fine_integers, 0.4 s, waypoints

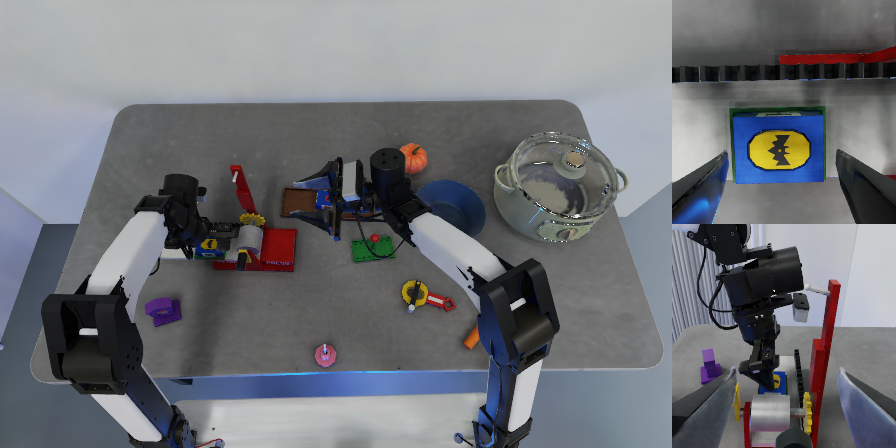R 409 64 242, 7 99 -14, 100 -7 1, 61. L 402 280 79, 24 -2 -97, -6 -100 1, 66. Camera -2 3 914, 47 -1 -88, -3 -100 0
40866,6401,24245,-13604,-12835,-11916,6074,40152,28024,7917,31045,-973,3728,6628

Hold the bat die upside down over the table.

40867,6400,24244,-13613,-12839,-11907,6172,40437,28145,6823,31022,-980,3775,6754
